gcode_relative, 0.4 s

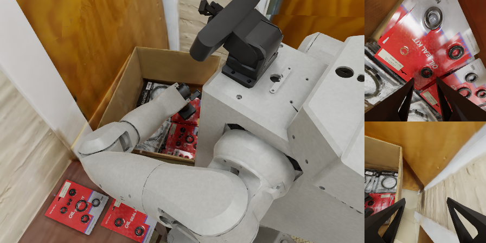R 469 -430 212, 78 3 -63, 33 -87 37, 89. L 392 -204 -115, 3 -17 -98, -97 23 -7, 47. Camera -14 342 979, 31 -40 -86, -79 -61 0

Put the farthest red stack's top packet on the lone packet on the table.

T2 G91 G1 X-1.2 Y0.5 Z-2.4 A-0.1 B-0.2 C0.1 S46.8
